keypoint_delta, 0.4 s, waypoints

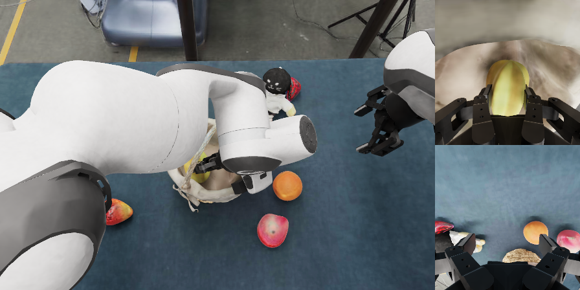R 310 654 325, -34 94 4, -13 0 -99, 85. L -49 775 292, -63 77 12, -70 -49 -52, 39. Camera 857, -1 91 41, 100 1 0

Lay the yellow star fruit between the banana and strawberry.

R500500500 L523445478531524517472480484
